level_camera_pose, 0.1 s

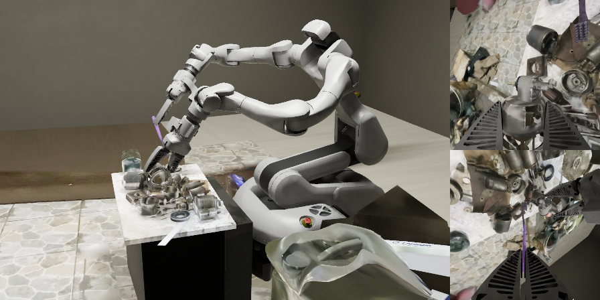R -273 543 1813, -52 69 -50, 13 -51 -85, 5. L -251 675 1601, -56 82 -3, 71 50 50, 83. Camera 823, 0 34 94, 100 0 0
R432636703448569450513449415005 L437669650444582497571550550083

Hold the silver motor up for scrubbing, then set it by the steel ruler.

R434639711452574453497445417000 L436669643445583493571551548042
